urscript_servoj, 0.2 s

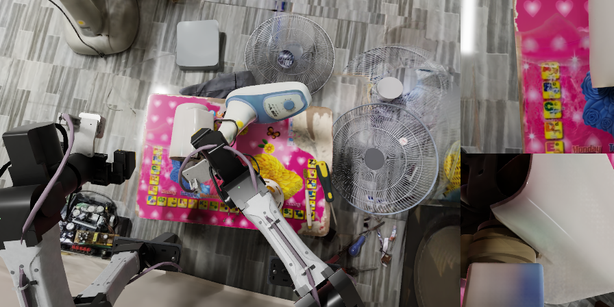R joints 42 99 73 -26 -4 -92, 329 78 447, 40 48 -78, 55 56 62, 68. L joints 12 77 97 -85 8 12, 272 276 609, 44 -3 -90, -3 -100 2, 94. Camera 224 -20 1219, 12 4 -99, 12 -99 -3
servoj([0.7415, 1.7267, 1.2778, -0.4556, -0.0744, -1.6133]) # right
rq_move(69) # right
servoj([0.2119, 1.3425, 1.6911, -1.4774, 0.1325, 0.2053]) # left
rq_move(0) # left

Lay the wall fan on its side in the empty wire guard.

servoj([0.7432, 1.7571, 1.2549, -0.4225, -0.0499, -1.5949]) # right
rq_move(70) # right
